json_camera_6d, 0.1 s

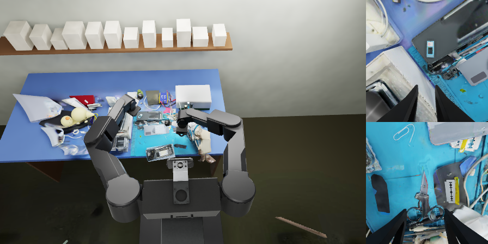R -7 62 1413, -4 54 84, 7 -84 54, 50. L -311 -52 1414, -2 40 92, 83 52 -21, 24. Camera 1287, 1 -52 -85
{"right": {"position": [-0.007, 0.062, 1.413], "rotation": [-0.997, -0.076, 0.007, 0.067, -0.839, 0.539], "gripper": 0.050}, "left": {"position": [-0.311, -0.052, 1.414], "rotation": [0.556, -0.760, 0.338, 0.831, 0.515, -0.209], "gripper": 0.024}}

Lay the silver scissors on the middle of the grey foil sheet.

{"right": {"position": [-0.001, 0.039, 1.423], "rotation": [-0.978, 0.175, -0.115, -0.210, -0.837, 0.505], "gripper": 0.046}, "left": {"position": [-0.311, -0.052, 1.414], "rotation": [0.556, -0.759, 0.338, 0.831, 0.516, -0.209], "gripper": 0.023}}
